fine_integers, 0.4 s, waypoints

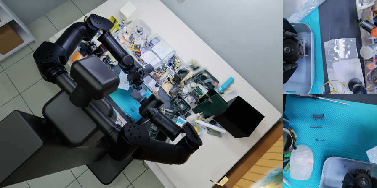R 229 -119 53, 0 16 -99, 100 5 0, 60. L 309 37 45, 1 0 -100, -16 -99 0, 50. Camera 32 -283 1234, 21 20 -96, 70 -72 0
22902,-11902,5294,-20819,-21903,-1734,6046,30925,3689,4469,-31289,2512,-132,4991

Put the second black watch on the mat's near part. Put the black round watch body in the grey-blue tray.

20555,-7569,4511,-19897,-22681,-1652,3373,30750,3672,3013,-31287,2538,-83,3896
